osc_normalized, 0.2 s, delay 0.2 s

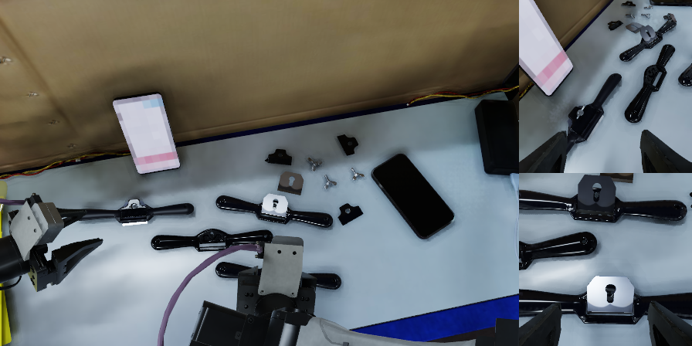R 241 -2 61, 65 -17 -74, -27 -96 -1, 57. L 354 269 111, 36 -82 -44, -92 -40 1, 50. Camera 112 50 739, 41 -8 -91, -19 -98 0

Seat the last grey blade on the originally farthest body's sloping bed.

[-0.002, -0.001, -0.003, 0.000, 0.000, 0.000, -0.29, 0.000, 0.000, 0.000, 0.000, 0.000, 0.000, -0.10]
